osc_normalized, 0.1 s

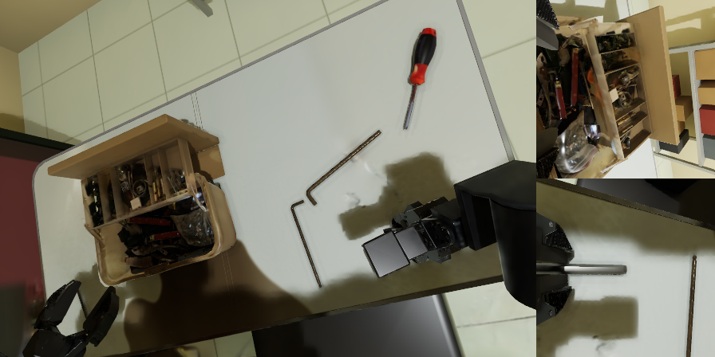R 208 -251 16, -7 37 -93, 98 18 0, 13. L 270 324 195, 78 -24 -57, -29 -96 0, 82. Camera 230 -273 727, 22 34 -92, -23 -89 -38

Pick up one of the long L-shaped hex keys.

[0.000, 0.000, 0.000, 0.000, 0.000, 0.000, 1.00, 0.000, 0.000, 0.000, 0.000, 0.000, 0.000, -0.92]
